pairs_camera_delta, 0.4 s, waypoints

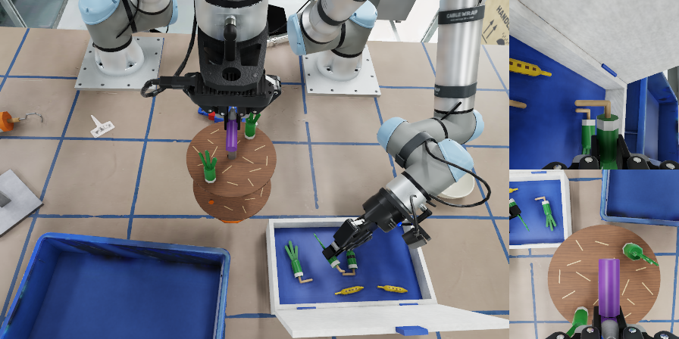R -34 -75 510, -6 50 86, -100 -2 -6, 15. L 163 178 706, -72 66 21, -52 -31 -80, 18. Camera 813, 6 -50 -86

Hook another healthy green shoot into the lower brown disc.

R: position x=+0 y=-1 z=-1 grip=-15 | L: position x=+0 y=-3 z=-5 rotation rx=-3.4 ry=-10.0 rz=+0.8 grip=-18
